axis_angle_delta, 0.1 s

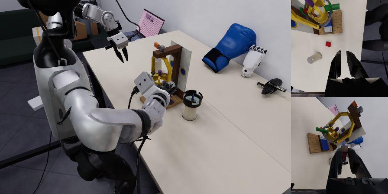R 286 -133 199, 65 72 -24, 59 -29 75, 16. L 249 125 186, 20 -32 -93, -98 0 -21, 14. Camera -11 -546 585, 36 67 -65, 88 -48 -1

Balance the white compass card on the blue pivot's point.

right position: 2.4 -2.4 0.4; rotation: 0.40 0.83 -0.38 11.8; gripper: 0.0
left position: 0.0 0.0 0.0; gripper: 1.4
